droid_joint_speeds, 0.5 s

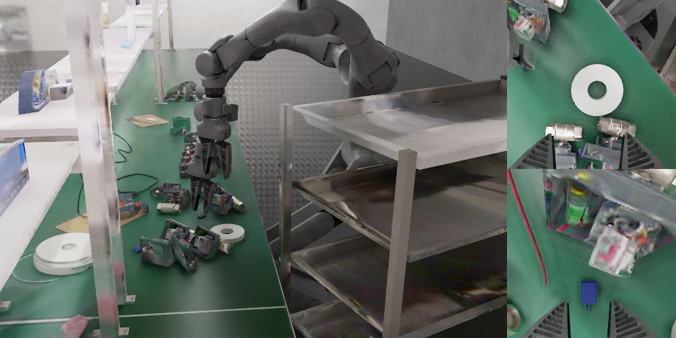R joints 22 2 -138 -68 -48 46 2, 534 42 38, 12 13 -98, -75 66 0, 39. L joints -57 32 152 -103 -38 -3 -59, 482 196 224, 0 0 -100, -77 64 0, 66. Camera 528 1787 815, -9 -93 -34, -99 10 0

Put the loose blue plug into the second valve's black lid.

[-0.03, -0.01, -0.01, -0.01, 0.04, -0.02, 0.05, 0.67, 0.00, 0.00, 0.00, 0.00, 0.00, 0.00, 0.00, 0.45]
